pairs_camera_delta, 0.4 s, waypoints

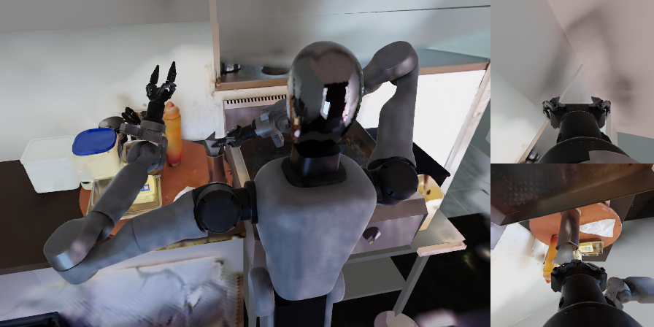R -111 -63 1289, -86 30 42, -13 66 -74, 2. L -241 -304 1091, 20 -98 3, 64 11 -76, 101. Camera 881, 0 -79 -61

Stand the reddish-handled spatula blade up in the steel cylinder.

R: position x=+0 y=+0 z=+0 grip=+15 | L: position x=+0 y=+0 z=+0 rotation rx=+0.0 ry=-0.1 rz=+0.1 grip=+1
